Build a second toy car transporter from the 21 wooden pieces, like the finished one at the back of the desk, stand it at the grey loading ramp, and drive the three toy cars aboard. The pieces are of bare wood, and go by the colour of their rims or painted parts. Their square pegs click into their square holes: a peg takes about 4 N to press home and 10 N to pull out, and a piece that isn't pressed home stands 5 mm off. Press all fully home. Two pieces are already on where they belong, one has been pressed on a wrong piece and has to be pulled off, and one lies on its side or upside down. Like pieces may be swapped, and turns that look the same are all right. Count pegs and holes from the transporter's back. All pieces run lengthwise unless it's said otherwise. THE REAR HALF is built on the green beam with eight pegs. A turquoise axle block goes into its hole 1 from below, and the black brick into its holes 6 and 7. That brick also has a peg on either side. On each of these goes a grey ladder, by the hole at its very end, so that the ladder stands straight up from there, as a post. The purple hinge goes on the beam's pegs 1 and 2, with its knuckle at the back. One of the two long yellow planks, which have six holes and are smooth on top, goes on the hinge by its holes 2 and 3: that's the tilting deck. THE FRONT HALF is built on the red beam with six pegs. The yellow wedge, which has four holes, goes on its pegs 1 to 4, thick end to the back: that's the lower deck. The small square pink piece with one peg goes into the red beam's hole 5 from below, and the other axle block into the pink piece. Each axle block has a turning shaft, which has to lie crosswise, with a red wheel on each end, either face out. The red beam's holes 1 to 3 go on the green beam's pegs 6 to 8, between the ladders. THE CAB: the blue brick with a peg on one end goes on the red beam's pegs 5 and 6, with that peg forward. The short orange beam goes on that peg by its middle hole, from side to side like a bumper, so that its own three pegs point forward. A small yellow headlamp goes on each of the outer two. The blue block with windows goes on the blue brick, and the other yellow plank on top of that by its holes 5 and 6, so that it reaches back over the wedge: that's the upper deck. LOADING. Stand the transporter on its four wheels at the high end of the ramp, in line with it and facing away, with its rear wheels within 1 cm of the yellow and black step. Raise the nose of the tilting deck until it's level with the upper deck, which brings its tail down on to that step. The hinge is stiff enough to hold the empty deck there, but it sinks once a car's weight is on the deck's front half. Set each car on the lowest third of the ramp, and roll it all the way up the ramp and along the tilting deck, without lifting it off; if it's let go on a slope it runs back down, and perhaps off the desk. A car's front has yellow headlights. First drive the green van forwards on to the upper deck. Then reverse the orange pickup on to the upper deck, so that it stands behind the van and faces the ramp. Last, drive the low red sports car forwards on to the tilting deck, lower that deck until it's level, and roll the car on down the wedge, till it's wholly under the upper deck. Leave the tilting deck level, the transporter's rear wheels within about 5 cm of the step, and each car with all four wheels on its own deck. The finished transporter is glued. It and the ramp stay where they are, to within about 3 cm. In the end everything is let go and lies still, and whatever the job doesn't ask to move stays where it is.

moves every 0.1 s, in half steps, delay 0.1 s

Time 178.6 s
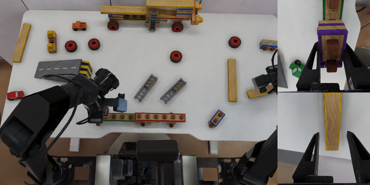C571 R622721329499600499477501597043 L462718302501600501500501400031

R510502508 L496498492
R508500508 L496494494
R508500508 L496494494
R508500508 L496494494
R508500506 L496494494
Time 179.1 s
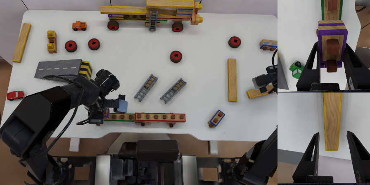C571 R622722330500600499477501597043 L462719302501600501498501400031

R506500504 L498494496
L498496496
L500496498
hold
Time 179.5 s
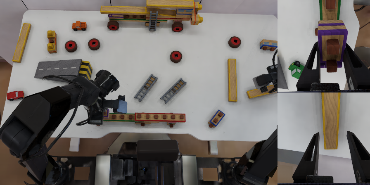C571 R623722330500600500477500597043 L462719301500600500498500400031

hold
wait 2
R502524500 L498514500498498502490
R504548498 L496526500
R500544492 L496524500
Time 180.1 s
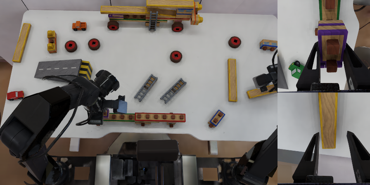C571 R624724332501600502477498597043 L462719301500600500498500400031

R498540490494500502500 L496518498
R500536494 L498510500
R502536496 L498510500
R500534492 L498510500
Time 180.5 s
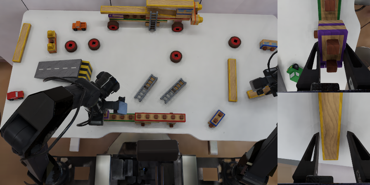C571 R624732331500600501477499597043 L462722301500600500498500400031

R500524494 L498508502
R498518494 L498508502
R500516496 L498508502
R498518496 L498508500
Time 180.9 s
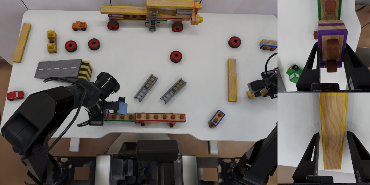C571 R625736331500600500477500597043 L462723301500600500498500400031

R498514496 L498506500
R498514496 L500506500
R498512498 L500508500
R498508496 L500508500
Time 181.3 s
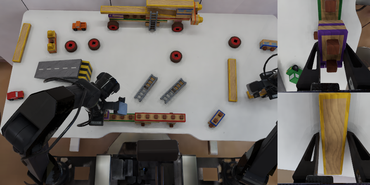C571 R625738331500600500477500597043 L462723301500600500498500400031

R498504496 L498506500
R500502498498500500460
R500502498500500500460
R498502498500500500470
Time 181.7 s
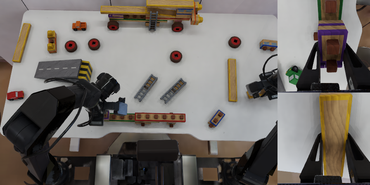C571 R625739330500600500477500597031 L462724301500600500498500400031

R500500498500500500470
R500500498498500500470
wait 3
L498508498498500502490
L496514496
L494518494496500502490
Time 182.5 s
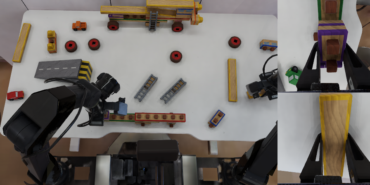C571 R625739330500600500477500597031 L462724301499600500498500400031

L494522492494498504490
L492518492494500504490
L494512494498500510490
L494512492499500514490
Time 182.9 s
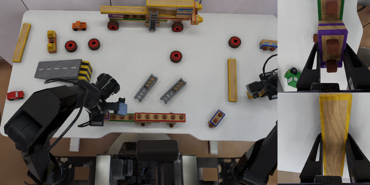C571 R625739330500600500477500597031 L462726301500600499499499400031

L494512494495500514490
L494512494490500510490
L494512494490500496490
L494512494493500482490
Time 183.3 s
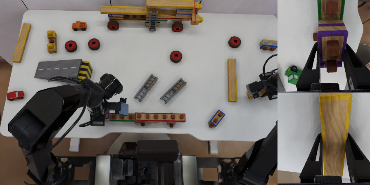C571 R625739330500600500477500597031 L462726301496600499499498400031

L494512492499500486490
L492512492504500498490
L492512490500500508490
L492510492495500514490
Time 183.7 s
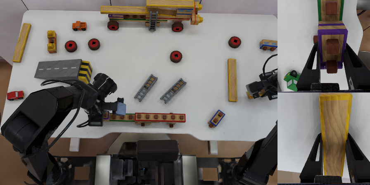C571 R625739330500600500477500597031 L462726301504600500498500400031

L494506498495500512490
L498504500498500508490
L498502500
L500500502502500502490
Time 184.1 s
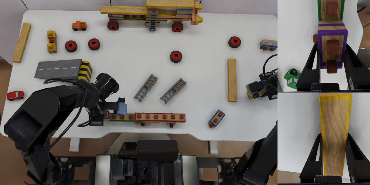C571 R625739330500600500477500597031 L462726301501600499499499400031

hold
hold
hold
hold
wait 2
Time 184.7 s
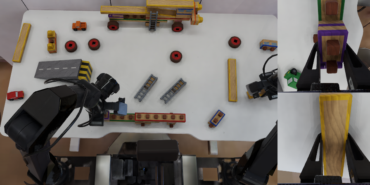C571 R625739330500600500477500597031 L462726301500600499499499400031

hold
R496480500500504500490 L500500500500500500517
R492460498502506500490 L500500500500500500517
R486452499504512500490 L500470500500500500516
R480450503506516498490 L504438500
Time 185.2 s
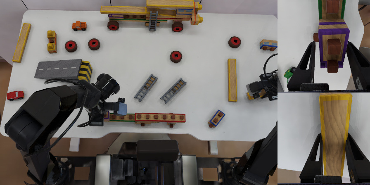C571 R624737328499600497481503598031 L461726301498600499499499400046

R484466505504510500490 L506442504
R476476501504512500490 L497450516504486494500
R470478497504522500490 L485452519502470494500
R462476494504524500490 L477462525502462492500
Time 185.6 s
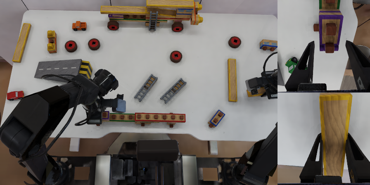C571 R621732328500600498493502600031 L460717301498600499505499400048

R462478494504524498490 L475474527504460492500
R462480492504524500490 L473486525502460494506
R460480492504524500490 L475488525502460492506
R464480492504526500490 L473488525502460492505
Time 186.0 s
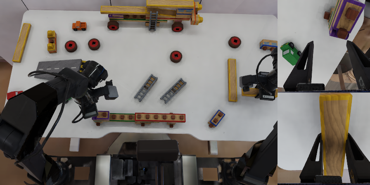C571 R614729326500600497513503599031 L455713306501600500532500405052

R462482494504524500490 L473490527502460492500
R464484492504524500490 L475490529502460492500
R462484492504524500490 L475490529502460492500
R462484492504524500490 L473492527502460492500
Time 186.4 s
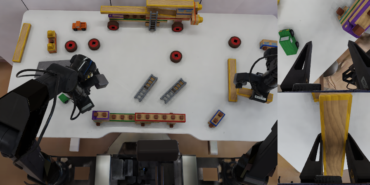C571 R608727323500600497532502595031 L449712310504600502558499418055

R462482494504522500490 L473494527502460492500
R462482494504522500490 L473494527502460492500
R462484492504524500490 L473494529502462492500
R462484490504524500490 L473494527500462492500
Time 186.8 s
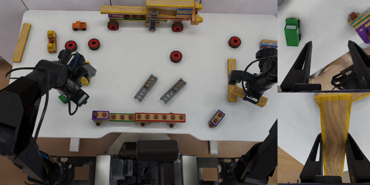C571 R601725322501600498549501587031 L443712315506600504578498437055

R462486490504522502490 L473494527500460492500
R462484492504522502490 L473494527500460492500
R462486492504524502490 L473496527502460492500
R462486492504524500490 L473496529502460492500
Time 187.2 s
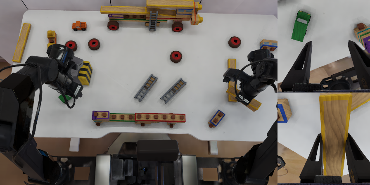C571 R595724320501600498565501576031 L438711320509599506592494462055

R462486490504522500490 L471496529500462490500
R462486490504522502490 L471496529500462490500
R462486490504524502490 L471496527500460492500
R462486490502524502490 L473496527502460492500
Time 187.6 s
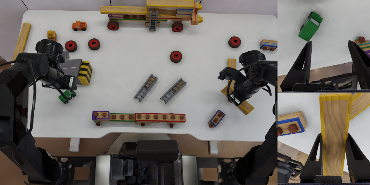C571 R589722318501600499578500563031 L432711324511599509599490489055

R462486490502522502490 L473496529502462492500
R462486490504522502490 L471496529500462490500
R460486488504522502490 L471496529500462490500
R460486488504522502490 L471496527500462490500
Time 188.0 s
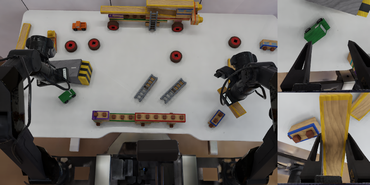C571 R583721316501600499588499547031 L427711329512598512598486517055

R462488490502524502490 L471496527500462490500
R462488488502524502490 L471496529500460492500
R460488488502522502490 L471496529502462492500
R460486490504522502490 L471498527502462490500
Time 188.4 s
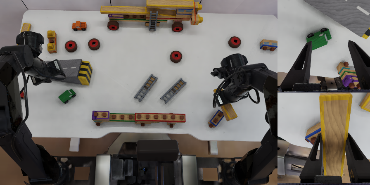C571 R576720313501600499596499529031 L421711334513598515588481543055

R460486490504524502490 L469498527500462490500
R460488490504524502490 L469498529500462490500
R460488488502522502490 L471496529500462490500
R460488488502522502490 L471496527501462488500
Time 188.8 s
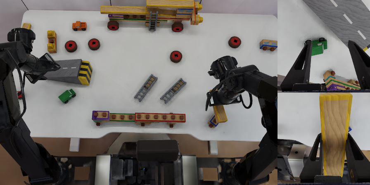C571 R570718311502600499599498510031 L415711339514597519572477566055

R460486490504524504490 L471498527503462488500
R460486490504524504490 L469500527502462490500
R460486490504524504490 L469498527500462490500
R458488490502524502490 L469496529501464488500
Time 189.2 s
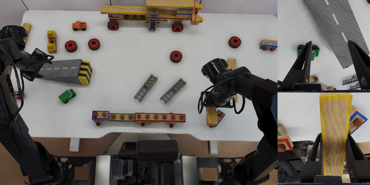C571 R564717309502600499600498490031 L409712343514596523549473583055

R458488488502524502490 L469498529503464488500
R458490488502524504490 L469500527503462488500
R460490488502524504490 L471498527503462488500
R458490488502524504490 L469498529503464488500
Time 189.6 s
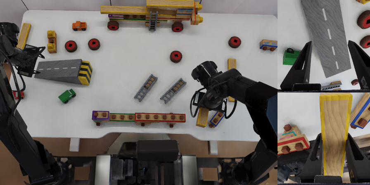C571 R557716306501600500596499471031 L404712348515595526523471593055

R458490488502524502490 L469498529503464488500
R458490488502526502490 L469500527501462488500
R458492488502526502490 L469500527501464488500
R457492486502524504490 L469500527503464488500
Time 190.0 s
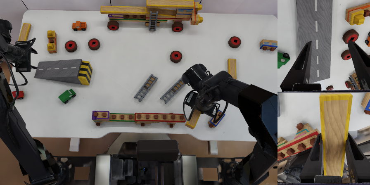C571 R550715304501600500587499452031 L398713353514594530495470595055

R457492486502524504490 L469500529503464486500
R459490486502526502490 L469498529503464486500
R459492486500526502490 L469500529503464488500
R457492486500526504490 L469500527503464486500
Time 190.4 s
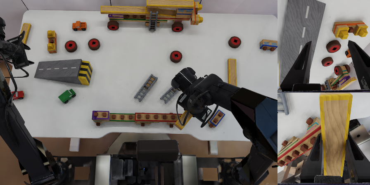C571 R543714301501600500576500435031 L392713358513593534467471590055

R457492486500528504490 L469500527503464486500
R457492486502528502490 L467500525503464486500
R457492486502526502490 L469500525503464486500
R455492486500526504490 L469500527503464486500
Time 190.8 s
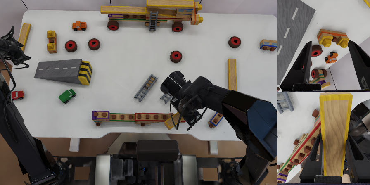C571 R536713299501600500559500419031 L386714363511592538442475577055

R455492486500528504490 L467502529505464486500
R455494486502528502490 L469502527505464486500
R455494484502528502490 L469502525503466484500
R455494484500528504490 L467500527505466484500
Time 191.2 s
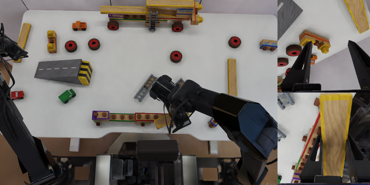C571 R528713296500600500540500408031 L380715367509590542421481558055

R455494484500528504490 L467502529505464486500
R453494484500530502490 L467504527505464486500
R453494484500530502490 L469504527505466484500
R468496489500516504490 L479500515502480490500
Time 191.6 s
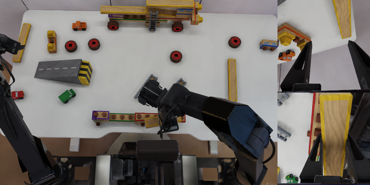C571 R520713294501600500517500401031 L374716373507589546407489535055

R472498493500512504490 L479502515502484492500
R472498493500518502490 L481500517504478490500
R470498493500518502490 L479500517504478490500
R480504499500510504490 L485504511504486492500
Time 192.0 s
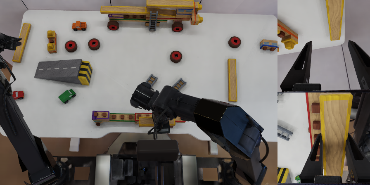C571 R515713292500600500504500400031 L370718376505588547402495520055

R488506505 L488506509504492496500
R490506508500504504490 L492508508502494496500
R494508508 L494510506502494496500
R493508512500504502490 L494510506502492496500
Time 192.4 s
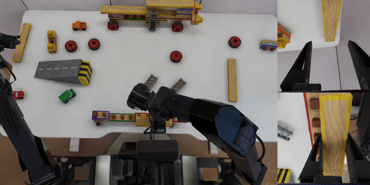C571 R513715293500600500501500400031 L368720377504587549401498513055

R493504512 L494506504502494496500
R494500506 L494500502
R494496504 L496500502
R496494502 L498496502
